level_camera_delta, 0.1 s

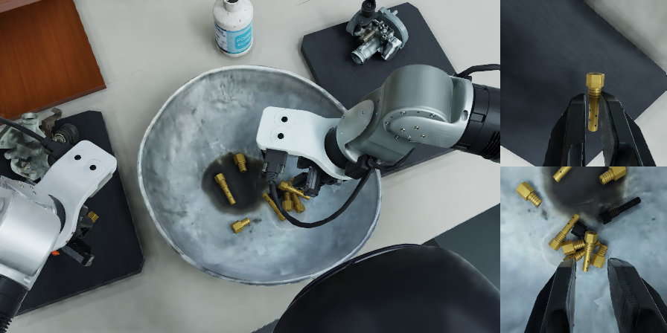R 62 621 234, -38 92 7, 21 1 98, 23. L -198 625 175, 6 98 21, 82 7 -56, 8. Camera 690, 0 93 37, 100 0 0

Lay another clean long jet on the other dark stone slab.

R495515502500503500501 L498506501500498500492
